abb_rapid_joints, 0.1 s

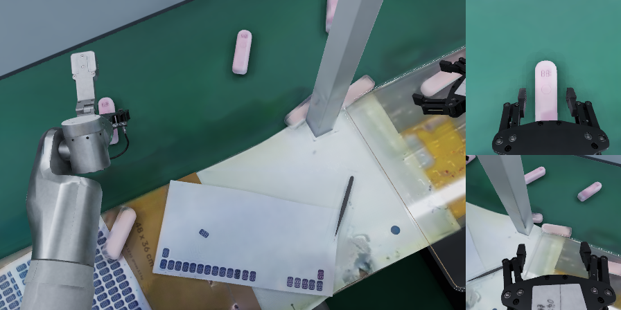R joints -22 42 55 -119 12 57 71, 363 -419 234, 75 32 -58, 40 -92 0, 70. L joints -53 11 49 -57 -65 55 26, 643 77 29, 55 -15 -82, -26 -96 0, 52. Camera 121 56 1049, 31 -15 -94, -44 -90 0
T_ROB_R: MoveAbsJ [-22.0,41.5,54.8,-118.7,12.2,56.9,70.7], vmax, fine, tool0;
T_ROB_R: g_MoveTo 69.8;
T_ROB_L: MoveAbsJ [-52.9,10.5,49.4,-57.5,-64.9,55.0,26.4], vmax, fine, tool0;
T_ROB_L: g_MoveTo 51.7;

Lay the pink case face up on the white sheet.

T_ROB_L: MoveAbsJ [-52.8,10.0,51.5,-54.5,-63.3,52.2,23.7], vmax, fine, tool0;
T_ROB_L: g_MoveTo 47.8;
